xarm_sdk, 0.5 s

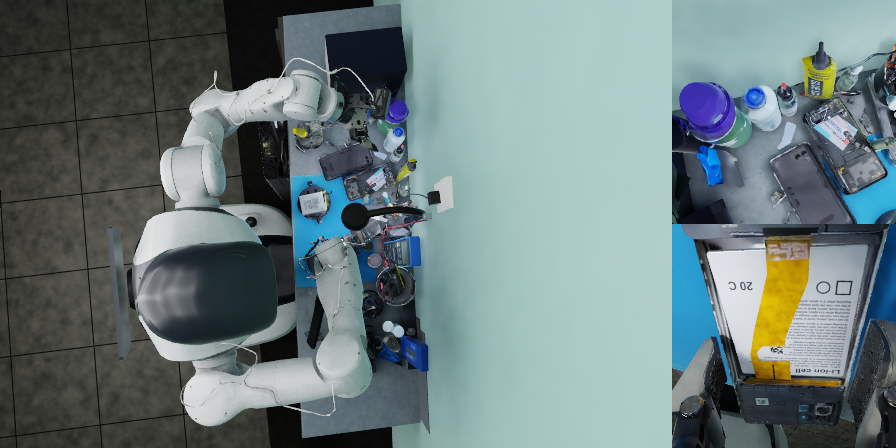R 292 24 60, 1 5 -100, 38 -93 -4, 72. L 456 344 338, 80 -22 -56, -28 -96 -3, 120. Camera 276 14 1510, 3 8 -100, 99 -12 2
right.set_servo_cartesian([291.5, 24.2, 60.3, -177.8, -1.5, 22.2])
right.set_gripper_position(507)
left.set_servo_cartesian([456.0, 343.7, 338.3, -176.7, -55.8, -19.2])
left.set_gripper_position(850)

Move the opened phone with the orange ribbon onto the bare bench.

right.set_servo_cartesian([292.3, 24.8, 65.9, -177.7, -1.7, 22.0])
right.set_gripper_position(407)
